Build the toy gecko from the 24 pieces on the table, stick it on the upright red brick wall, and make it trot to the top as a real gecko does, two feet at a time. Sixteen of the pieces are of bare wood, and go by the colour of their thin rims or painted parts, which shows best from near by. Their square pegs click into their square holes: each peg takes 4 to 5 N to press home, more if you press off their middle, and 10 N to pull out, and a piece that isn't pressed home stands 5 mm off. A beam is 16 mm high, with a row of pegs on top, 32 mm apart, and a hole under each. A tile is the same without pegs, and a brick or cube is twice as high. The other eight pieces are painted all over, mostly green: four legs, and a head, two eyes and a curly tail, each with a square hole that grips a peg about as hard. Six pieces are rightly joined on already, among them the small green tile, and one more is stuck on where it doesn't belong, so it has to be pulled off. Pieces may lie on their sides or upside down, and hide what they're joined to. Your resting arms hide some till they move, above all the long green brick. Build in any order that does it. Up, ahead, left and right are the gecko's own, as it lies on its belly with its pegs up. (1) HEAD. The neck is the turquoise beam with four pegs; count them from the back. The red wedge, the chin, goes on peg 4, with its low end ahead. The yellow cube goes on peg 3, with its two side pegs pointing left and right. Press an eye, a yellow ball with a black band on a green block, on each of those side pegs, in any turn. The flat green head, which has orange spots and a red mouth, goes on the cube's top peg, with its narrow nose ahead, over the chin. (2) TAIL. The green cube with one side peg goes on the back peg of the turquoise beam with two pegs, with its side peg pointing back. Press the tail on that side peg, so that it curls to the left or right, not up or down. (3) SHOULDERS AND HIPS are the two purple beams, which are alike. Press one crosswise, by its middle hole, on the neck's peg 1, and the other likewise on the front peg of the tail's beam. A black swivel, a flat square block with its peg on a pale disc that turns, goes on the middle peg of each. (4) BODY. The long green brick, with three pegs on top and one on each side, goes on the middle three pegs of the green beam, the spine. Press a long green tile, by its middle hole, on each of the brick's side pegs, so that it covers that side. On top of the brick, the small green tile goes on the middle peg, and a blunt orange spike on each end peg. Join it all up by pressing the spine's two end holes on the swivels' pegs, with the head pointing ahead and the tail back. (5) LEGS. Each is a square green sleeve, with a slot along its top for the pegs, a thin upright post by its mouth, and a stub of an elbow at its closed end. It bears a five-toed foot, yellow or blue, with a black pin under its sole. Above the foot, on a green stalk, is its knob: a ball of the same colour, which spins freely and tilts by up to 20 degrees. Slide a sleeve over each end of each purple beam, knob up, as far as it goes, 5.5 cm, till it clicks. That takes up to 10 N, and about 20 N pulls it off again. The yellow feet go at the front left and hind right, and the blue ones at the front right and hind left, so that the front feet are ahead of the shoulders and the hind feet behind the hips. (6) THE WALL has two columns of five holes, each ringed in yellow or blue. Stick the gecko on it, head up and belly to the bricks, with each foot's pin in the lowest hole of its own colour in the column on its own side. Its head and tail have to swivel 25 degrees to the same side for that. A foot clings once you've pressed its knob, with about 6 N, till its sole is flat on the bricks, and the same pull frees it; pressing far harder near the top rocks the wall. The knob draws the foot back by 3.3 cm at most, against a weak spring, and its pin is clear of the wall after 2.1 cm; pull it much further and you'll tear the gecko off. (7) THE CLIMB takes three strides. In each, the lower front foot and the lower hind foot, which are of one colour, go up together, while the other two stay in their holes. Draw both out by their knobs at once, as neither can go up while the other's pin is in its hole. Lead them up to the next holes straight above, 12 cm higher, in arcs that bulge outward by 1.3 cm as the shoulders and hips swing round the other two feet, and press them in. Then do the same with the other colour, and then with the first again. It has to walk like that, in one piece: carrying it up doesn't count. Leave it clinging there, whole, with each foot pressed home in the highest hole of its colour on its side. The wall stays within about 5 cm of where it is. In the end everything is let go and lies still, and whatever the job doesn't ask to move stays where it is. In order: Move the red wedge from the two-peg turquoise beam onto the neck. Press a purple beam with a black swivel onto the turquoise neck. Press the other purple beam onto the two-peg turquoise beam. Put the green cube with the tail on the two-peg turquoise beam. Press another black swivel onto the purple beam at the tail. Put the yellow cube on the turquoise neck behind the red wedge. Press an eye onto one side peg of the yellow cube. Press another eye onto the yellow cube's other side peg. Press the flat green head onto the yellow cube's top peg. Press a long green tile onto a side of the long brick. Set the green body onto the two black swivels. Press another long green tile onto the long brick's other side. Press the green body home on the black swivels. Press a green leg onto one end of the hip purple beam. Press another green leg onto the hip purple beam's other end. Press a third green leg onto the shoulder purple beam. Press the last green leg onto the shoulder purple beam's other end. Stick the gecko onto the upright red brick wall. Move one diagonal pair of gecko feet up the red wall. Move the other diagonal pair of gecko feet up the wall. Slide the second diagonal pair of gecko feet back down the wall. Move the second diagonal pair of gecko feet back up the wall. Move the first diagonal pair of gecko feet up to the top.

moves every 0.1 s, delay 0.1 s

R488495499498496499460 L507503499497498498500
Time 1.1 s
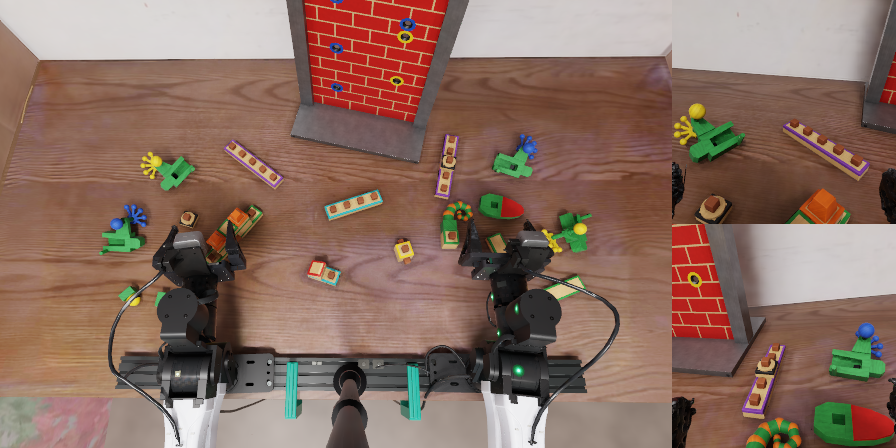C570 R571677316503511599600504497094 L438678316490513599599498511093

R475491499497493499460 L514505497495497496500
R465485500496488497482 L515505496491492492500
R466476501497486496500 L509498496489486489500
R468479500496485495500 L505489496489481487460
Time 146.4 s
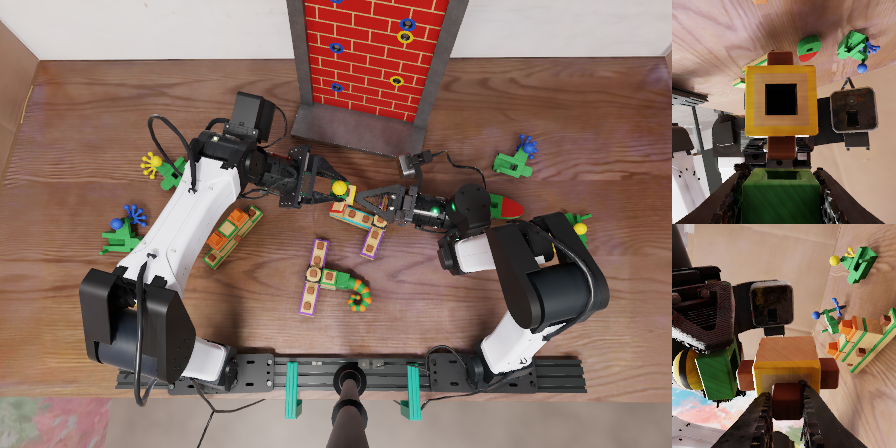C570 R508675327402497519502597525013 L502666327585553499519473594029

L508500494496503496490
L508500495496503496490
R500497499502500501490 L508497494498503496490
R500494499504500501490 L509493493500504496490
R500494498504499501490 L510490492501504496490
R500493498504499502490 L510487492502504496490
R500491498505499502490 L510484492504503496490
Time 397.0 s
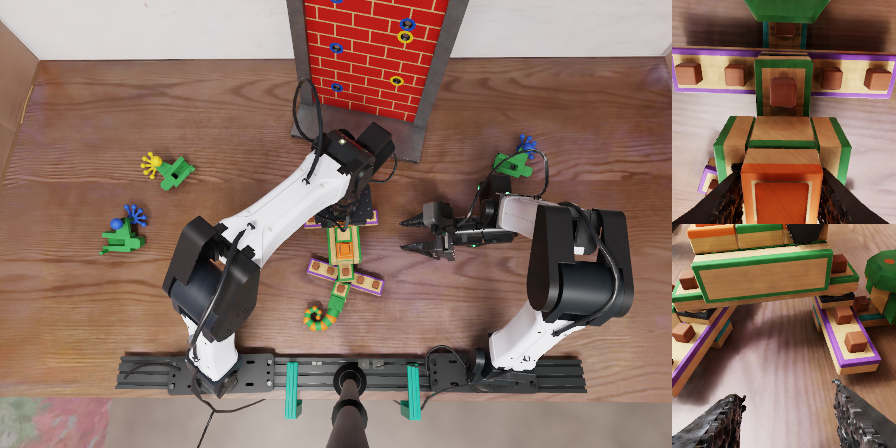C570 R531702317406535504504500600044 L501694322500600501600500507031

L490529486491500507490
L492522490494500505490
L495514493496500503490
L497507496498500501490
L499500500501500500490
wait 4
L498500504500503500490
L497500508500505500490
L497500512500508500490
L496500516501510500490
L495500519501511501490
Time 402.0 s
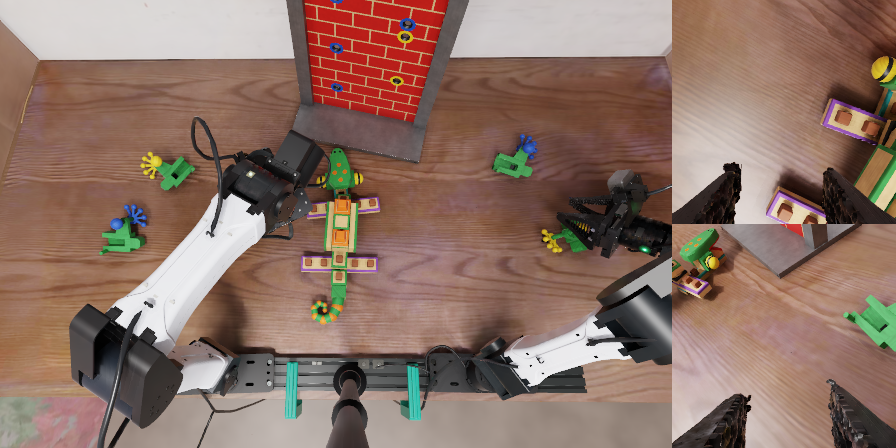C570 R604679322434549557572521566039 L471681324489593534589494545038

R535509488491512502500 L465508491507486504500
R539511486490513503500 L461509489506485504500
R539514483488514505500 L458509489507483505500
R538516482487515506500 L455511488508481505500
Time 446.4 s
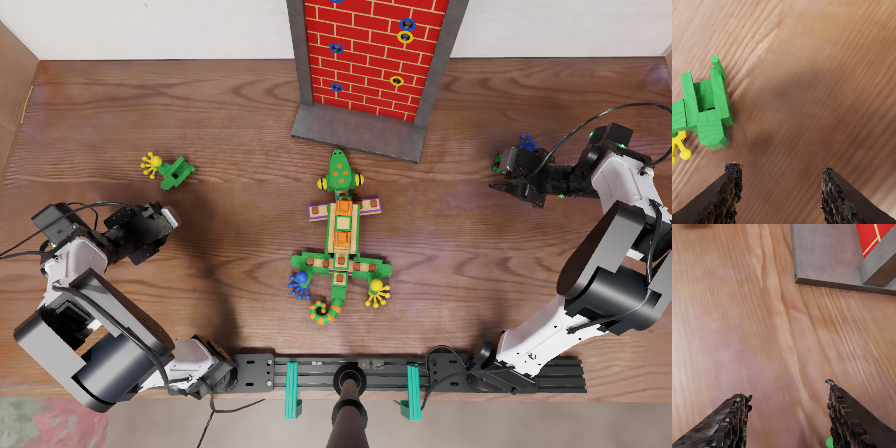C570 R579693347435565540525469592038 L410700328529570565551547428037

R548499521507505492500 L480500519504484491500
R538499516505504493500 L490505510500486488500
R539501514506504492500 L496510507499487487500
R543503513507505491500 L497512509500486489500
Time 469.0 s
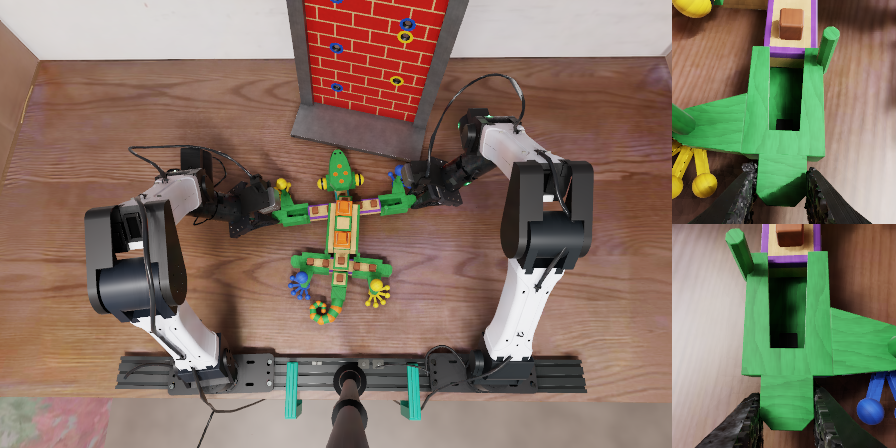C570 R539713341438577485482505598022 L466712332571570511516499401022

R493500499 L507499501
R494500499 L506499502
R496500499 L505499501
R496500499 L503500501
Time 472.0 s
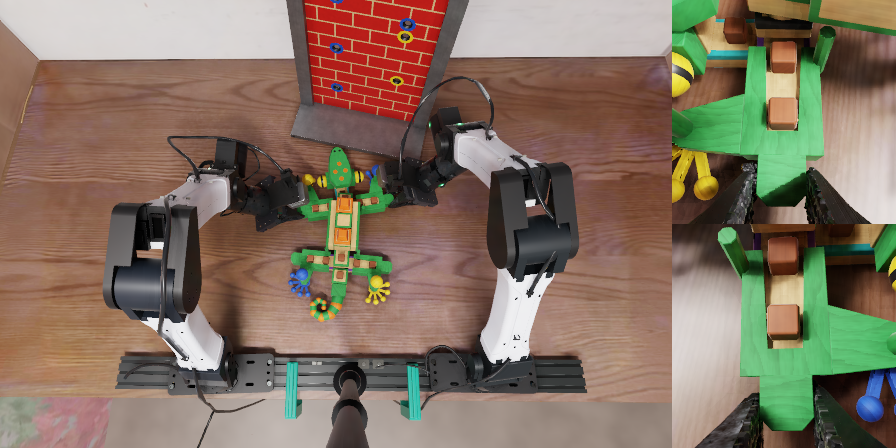C570 R527714342439578488483502599022 L480712335570571510514500401022

R454473478494496523490 L535471493502510479490
R463479481494497518490 L527477494502508483490
R471483482495498515490 L521483495501506487490
R476486485495499512490 L516487496500505489490
R476486485495499512490 L516487496500505489490
R481489486496499510490 L513489496500504491490
R485491487496500508490 L509492497500503493490
R487492487496500507490 L507494497499502494490
R490494488496501506490 L505495497499502495490
R492495489496501504490 L503497497499501496490
R495496489496501503490 L500498497499500498490
R498498490496502502490 L498500497498500499490
R499498490497502501490 L497501497
R499498490497502501490 L497501498
R499498490496502501490 L497500499
R499498490496502501490 L497501499
R499498490497502501490 L497501499
R499498490497502501490 L497500499
R499498490497502501490 L497501499
R499498490497502501490 L497500499
R499498490497502501490 L497500499
R498498491497501502490 L497501499
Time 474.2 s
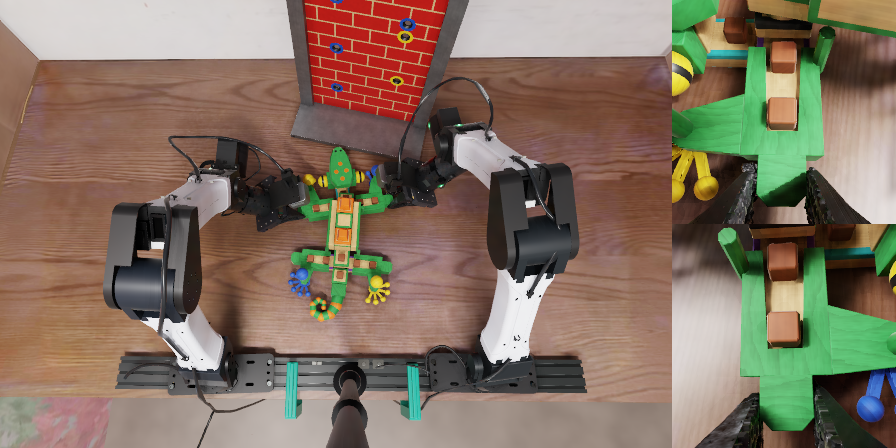C570 R527714341439578488485503599022 L480712335570571510514500401021

R498499493497500502490 L497501499
R498498495 L497501499
R498499495 L497501499
R498499495 L497501499
R498499495 L497501499
R498499495 L497501500
R498498495 L498501500
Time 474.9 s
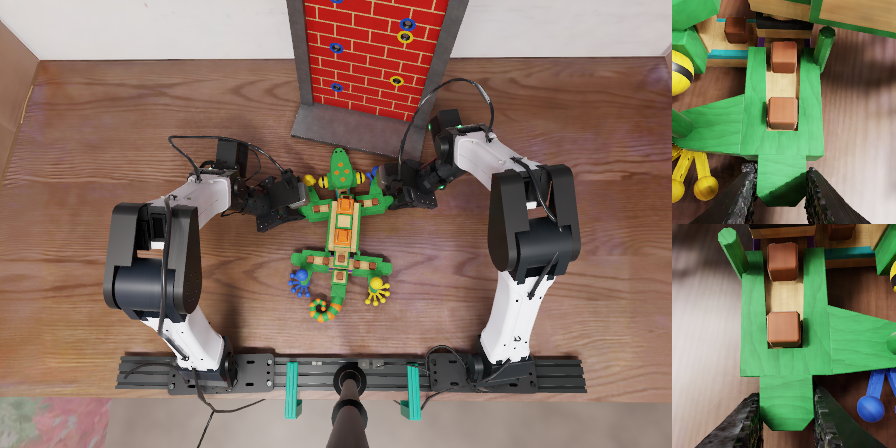C570 R527714340439578488486504599022 L480712335570571509514499401021

R498499496
R498499497
R498499498 L498501500
R498499497 L498501500
R497499498
R498499498
R498499498
R497499498 L498501501
R498499498
R498499498
R498499498
R500499499499500501490 L500500500499500501490
R502500500498500499490 L501499499
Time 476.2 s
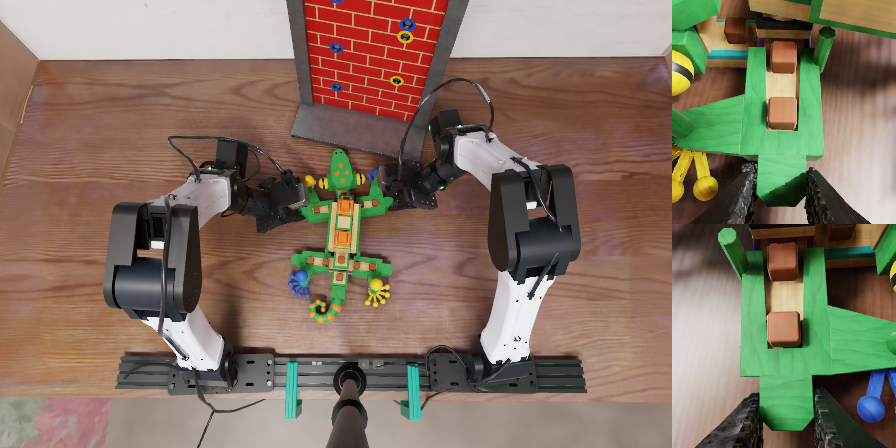C570 R527714340439578487486505599022 L480712334571570508513498401021

R509502502499501496490 L496503500498499504490
R515505505500502494490 L490507500498497507490
R522508507501503491490 L484510501498496509490
R527510508501503488490 L479514500497495512490
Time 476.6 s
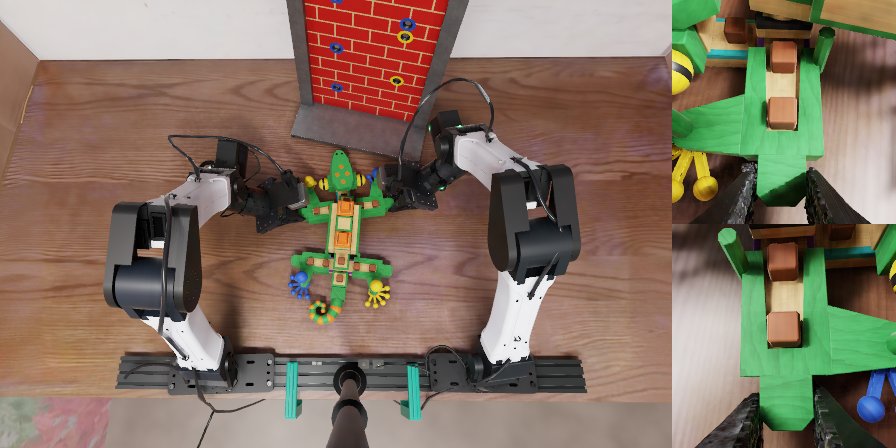C570 R527714339439578486486506599022 L480712333571570507513497401021

R527510507501503488490 L479513500497495512490
R526510508501502489490 L479513501497495511490
R519507507501502492490 L485509502498496508490
R512505506501501495490 L490506503500497506490
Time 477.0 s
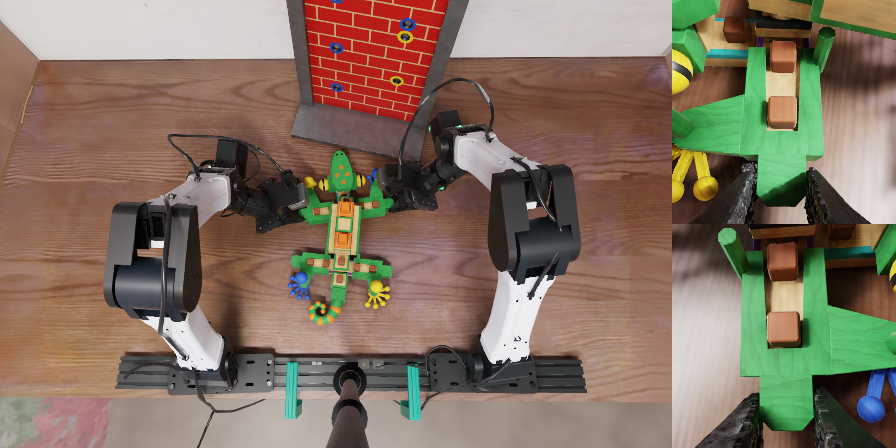C570 R527713339439578486486507599022 L480711333571570506512496401021

R506502505501501498490 L496503503501498503490
R501500503500500500490 L500500503501499501490
R498501501501502500490 L499501505501502500490
R495501500502505500490 L498502507502505500490
R494501496502511500490 L495502512502509500490
R491501493501515499490 L492501514502512500490
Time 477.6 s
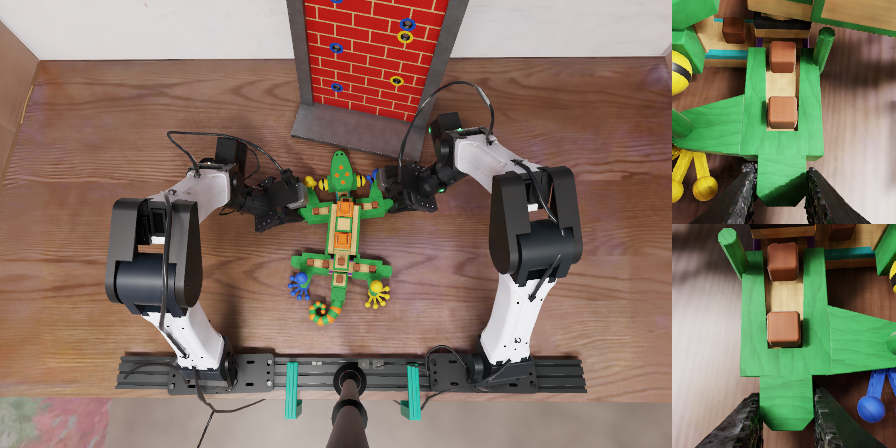C570 R527714338438578489488505599022 L479712334571570503509496400021

R489501488498518499490 L490501517503516500490
R487501488497518499490 L490500517504515500490
R490501491497514499490 L493501513504512500490
R491500492497512499490 L494501511504510500490
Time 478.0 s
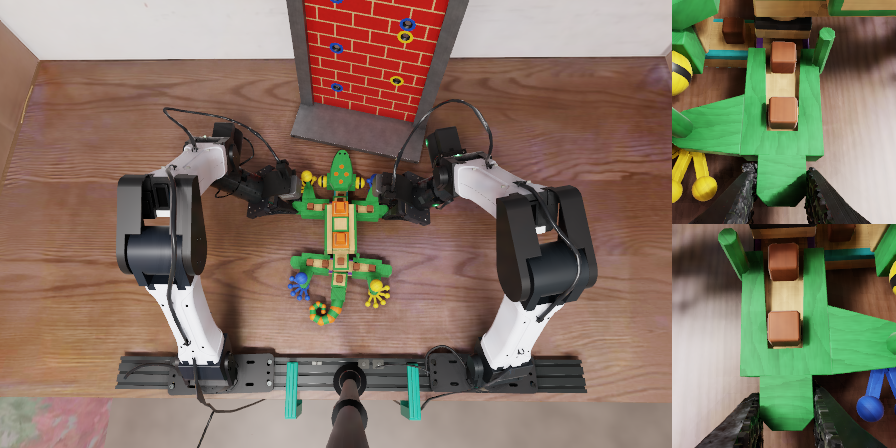C570 R524714334437578500504503600022 L476712338571570492492496400021

R491501493498511500490 L495500510503509501490
R491501494498511499490 L495500510503508501490
R492501494498510499490 L496500509503508501490
R494500496498507499490 L497501507502505501490
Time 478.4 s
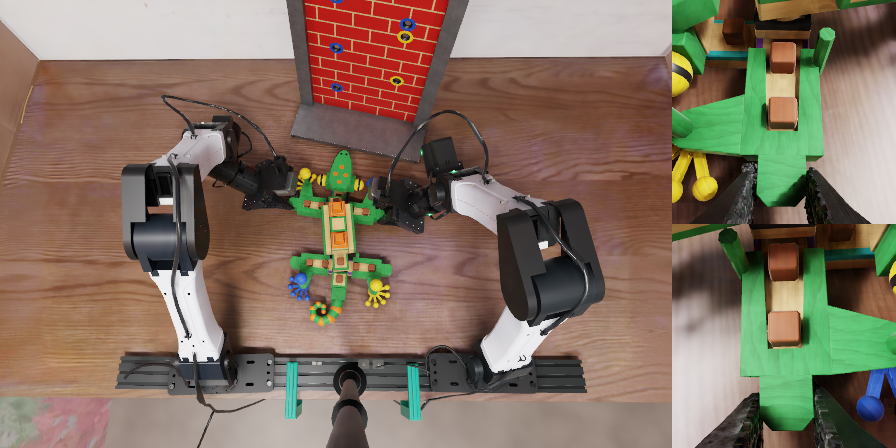C570 R521714332438578507515503599022 L475712340570570485482497402021

R494501496498507500490 L498501507502505501490
R493500496499507500490 L497500506501505501490
R494500496499506500490 L497501506501505501490
R495500498499505500490 L498501505501503501490
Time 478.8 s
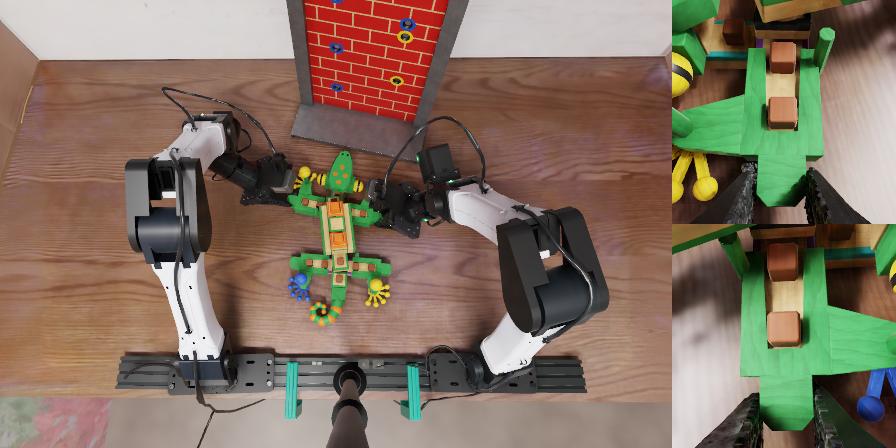C570 R520714331438578510521504598022 L474712342570569481476498403021

R497501500 L499501503
R497501500 L499501503
R497501500 L500500502
R497500500 L500500502
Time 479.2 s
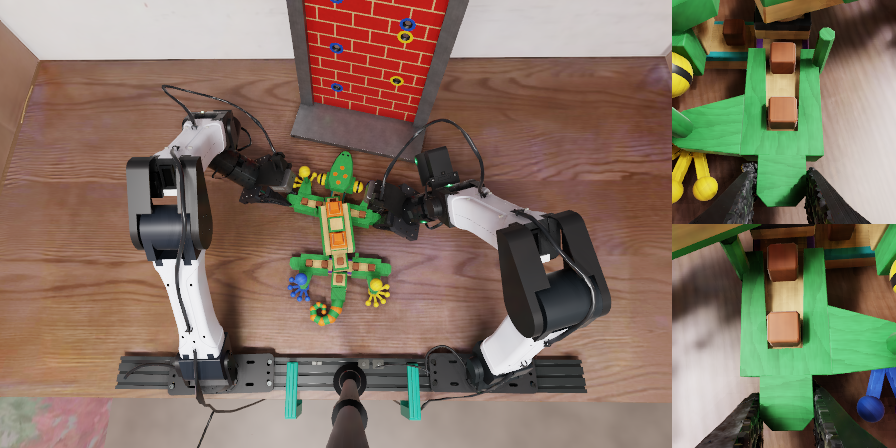C570 R520714330439578511523504597022 L474712342569569480475498403021

R498500501 L500501502
R498500501 L500501502
R497500501 L500501502
R497500501 L500501502
R497500501 L500501502
R498500501 L500501502
R497500501 L499500502
R498500501 L500500502
R498500501499501500517 L500501502501500501518
R498501501500501500517 L500501502501500501518
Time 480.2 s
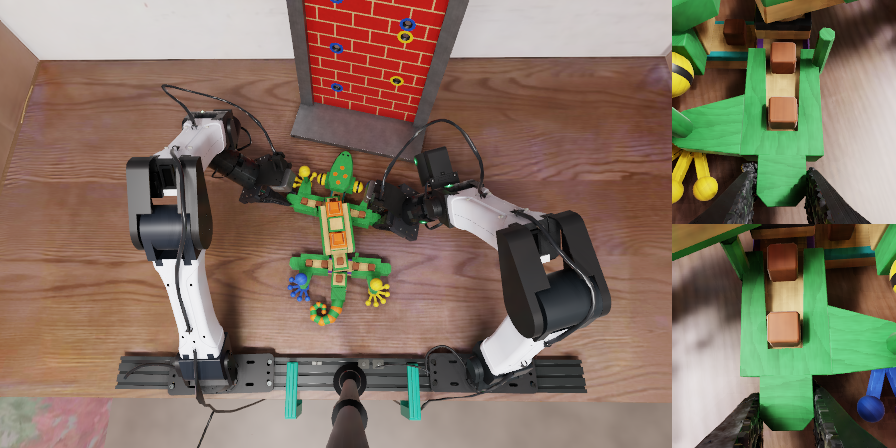C570 R519714330439578510523505597027 L474712342569569480475498403026

R499500502500501500511 L500500501500500501511
R501500506
R501499508
R501499507503501499500
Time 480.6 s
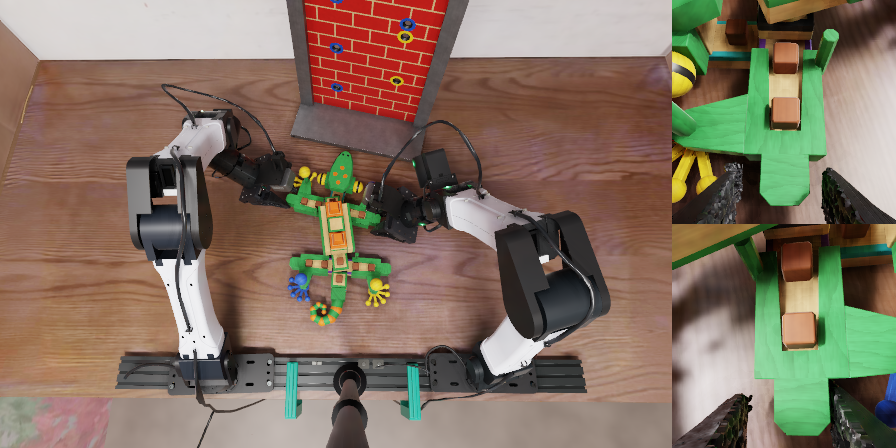C570 R519714328438578509523508597038 L474712342569569481475498403037

R501499508503500499500
R501499507503500499500
R512486505503500499500 L490488502
R523472504503500499500 L480474505
R526464508504505503500 L479469505500494503500
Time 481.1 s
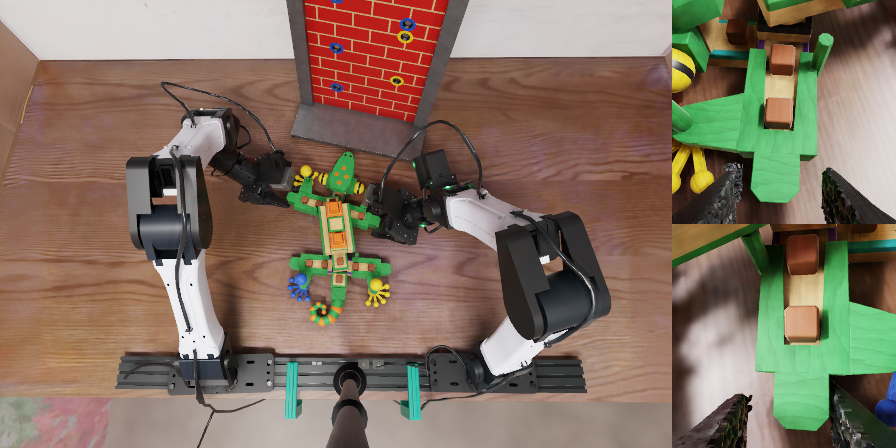C570 R521713324439579503524514596038 L472708343569569479475495403037

R525460519507510506500 L483472505501490504500
R519467521505514509500 L493474497498485507500
R516476518500517510500 L500470494496480508500
R514483516497520511509 L505472488493476508540
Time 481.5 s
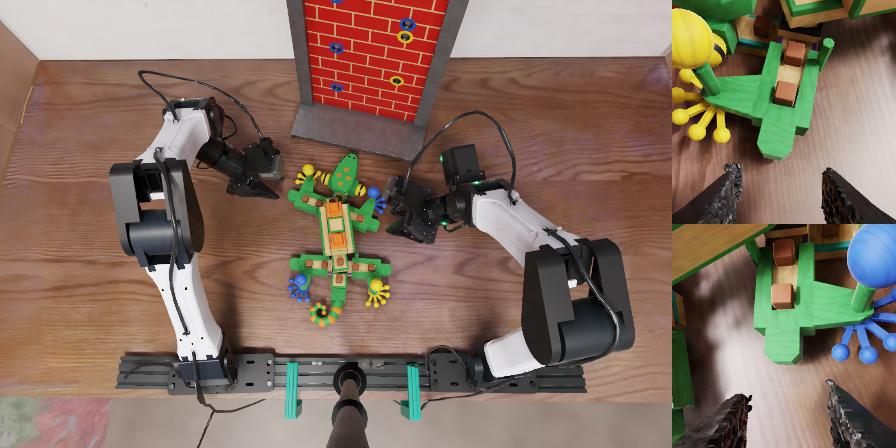C570 R527703326434574512534516593038 L468702345567573489488496401037

R514486514495522512509 L508476485490474508540
R515486514494523512500 L512479481488474507526
R515485514493523512500 L514481481488474507509
R515486514492523512500 L513482480488473508500
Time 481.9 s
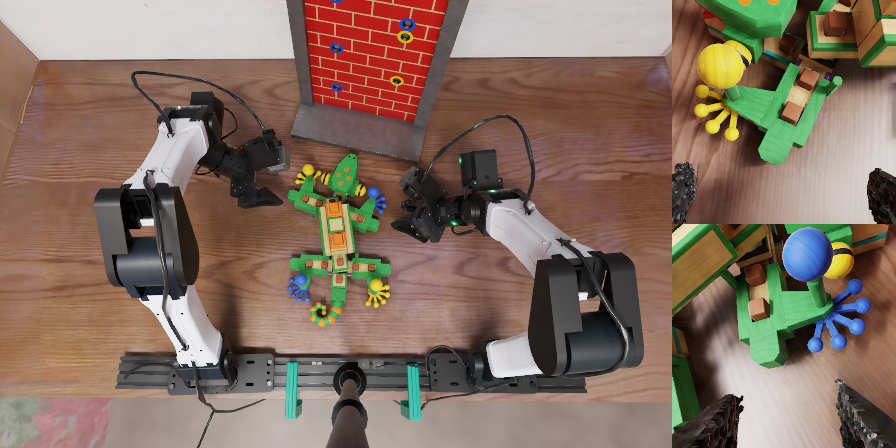C570 R530701328429568520548526583046 L470696343564577499509491401082

R515486514492523512500 L513483480488473508500
R516487515492524512500 L513484480488472508500
R516487515492524512500 L513486481489472508500
R516488515492524512500 L513487480489472508500
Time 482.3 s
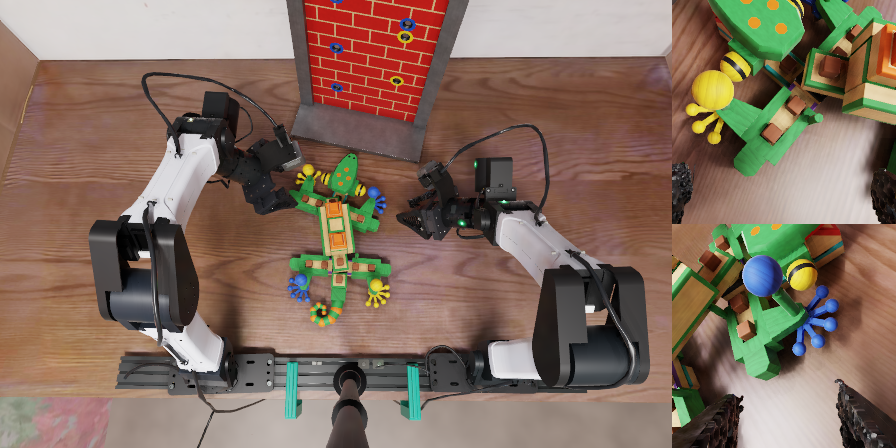C570 R534698331426559531562542566046 L477690339556583508536484408084

R517489515491524512500 L512488480489471509500
R518489515491524512500 L511489481490471509500
R518489515491525512500 L510490482491471509500
R518489515491525512500 L509492483492471509500
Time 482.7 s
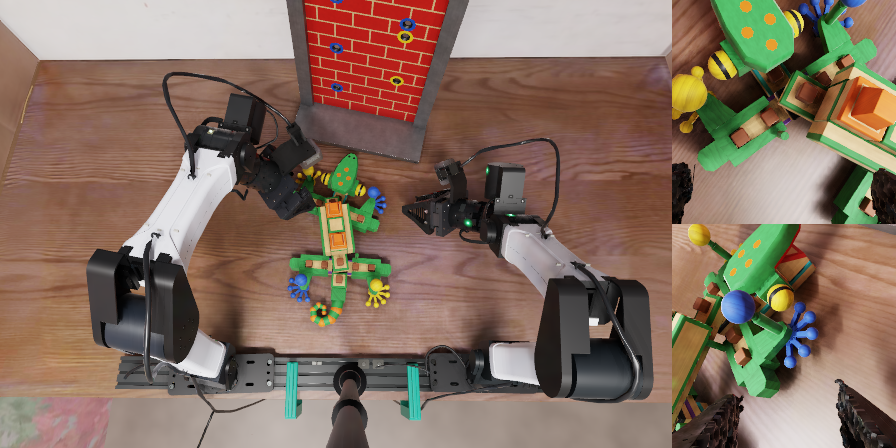C570 R536696333426554540567555550046 L482686335547587512556481419084

R519490515491525512500 L509492483492470509500
R521491516490526512500 L508493483492470510500
R522491517490526511500 L507491484492470510500
R523491518491527511500 L508488488495470509500
